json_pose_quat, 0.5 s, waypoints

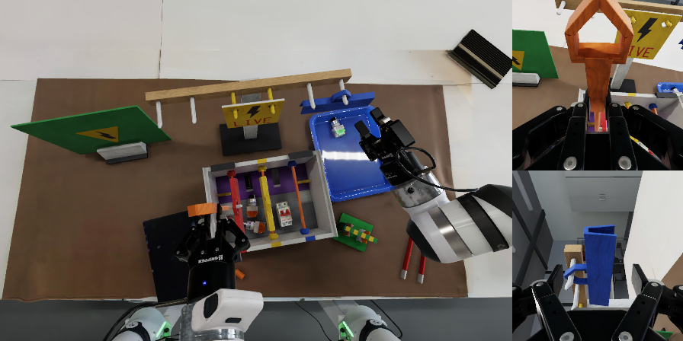R 656 -251 347, 86 51 0, -1 0 -100, 75. L 440 93 390, 81 10 -58, 18 -98 8, 20. Camera 454 18 866, 15 -2 -99, 0 -100 2
{"right": {"position": [0.656, -0.251, 0.347], "rotation": [0.615, -0.616, 0.351, -0.346], "gripper": 0.075}, "left": {"position": [0.440, 0.093, 0.390], "rotation": [0.005, -0.884, -0.099, -0.456], "gripper": 0.020}}

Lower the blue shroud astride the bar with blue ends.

{"right": {"position": [0.652, -0.251, 0.350], "rotation": [0.616, -0.615, 0.349, -0.348], "gripper": 0.076}, "left": {"position": [0.437, 0.094, 0.391], "rotation": [0.006, -0.883, -0.099, -0.459], "gripper": 0.000}}
